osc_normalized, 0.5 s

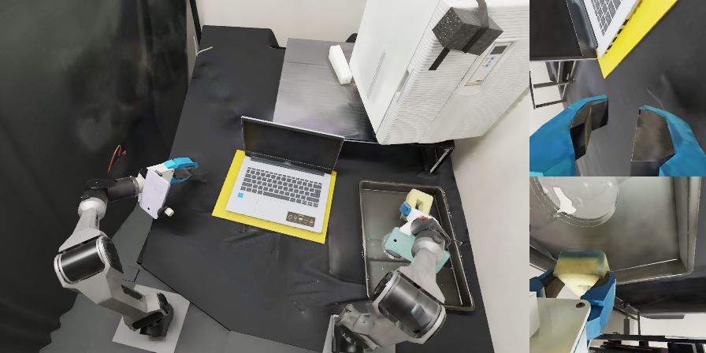R 355 -489 73, 56 -24 -79, 40 92 1, 59. L 448 240 90, 59 -60 -54, -38 38 -84, 28. Camera -111 -40 969, 53 3 -85, 8 -100 1

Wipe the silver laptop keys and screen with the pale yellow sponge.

[0.075, 0.444, 0.022, 0.001, -0.002, 0.120, 0.73, 0.000, 0.000, 0.000, 0.000, 0.000, 0.000, 0.59]
